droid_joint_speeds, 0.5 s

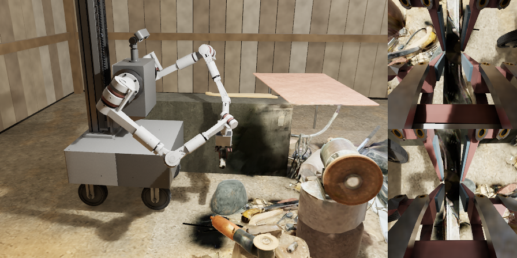R joints 143 -82 -120 -74 55 103 -52, 500 -70 307, 0 43 -90, 100 -1 -1, 28. L joints -27 98 66 -86 -15 -26 -94, 500 -37 308, -1 -43 -90, -100 0 1, 32. Camera 525 -1838 1114, -10 93 -34, 99 11 0

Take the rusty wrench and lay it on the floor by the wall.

[0.00, 0.00, 0.00, 0.00, 0.00, 0.00, 0.00, 0.38, 0.00, 0.00, 0.00, -0.01, 0.00, 0.01, 0.00, 1.00]
